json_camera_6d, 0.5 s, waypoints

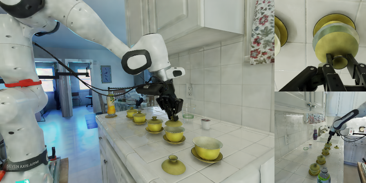R 154 110 569, 31 92 22, -51 -4 86, 28. Camera 280, -5 -99 -9
{"arm": {"position": [0.154, 0.110, 0.569], "rotation": [-0.802, 0.379, -0.461, -0.512, -0.038, 0.858], "gripper": 0.028}}

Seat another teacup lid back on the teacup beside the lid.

{"arm": {"position": [0.157, 0.121, 0.574], "rotation": [-0.808, 0.376, -0.453, -0.505, -0.048, 0.862], "gripper": 0.000}}
